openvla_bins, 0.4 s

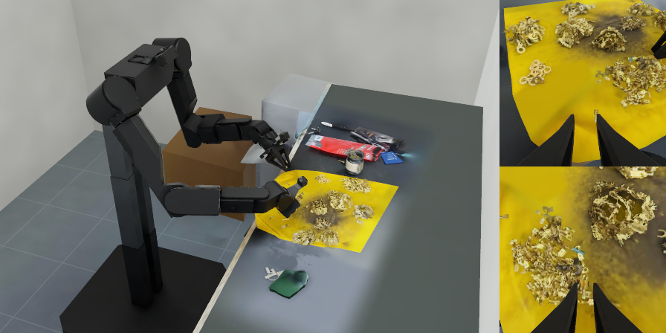R 143 148 1897, 36 37 85, 61 60 -52, 16. L 136 0 2040, 60 80 -8, -66 42 -62, 23. Camera 1213, 0 -83 -56

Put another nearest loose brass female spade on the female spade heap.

128 128 127 127 128 127 29 128 128 128 128 128 128 58
